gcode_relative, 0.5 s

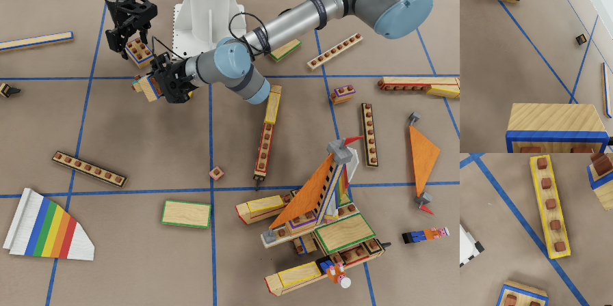R 168 -235 90, 15 2 -99, 79 -60 11, 86. L 304 -165 100, -29 -71 -65, -62 -38 69, 64. Camera 851 -9 816, -41 6 -91, 5 100 5

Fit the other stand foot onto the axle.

T1 G91 G1 X-24.2 Y-1.4 Z-8.3 A-7.6 B11.6 C-12.2 S85.1
T2 G91 G1 X0.0 Y0.0 Z0.0 A0.0 B0.0 C0.0 S24.7
